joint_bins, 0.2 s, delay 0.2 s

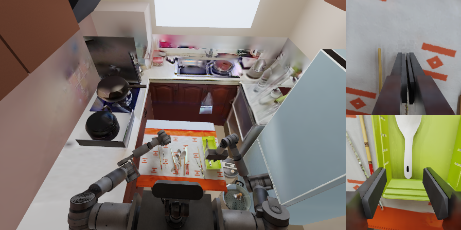R joints 145 -71 -118 -84 46 120 28, 467 -270 79, 5 11 -99, 7 -99 -10, 36. L joints -133 -101 146 -62 -15 89 -68, 622 142 29, 25 6 -97, 25 -97 0, 1. Camera -110 5 1261, 66 3 -75, 5 -100 0

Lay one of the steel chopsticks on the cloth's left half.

132 106 125 137 106 120 129 116 128 127 129 129 129 128 127 51
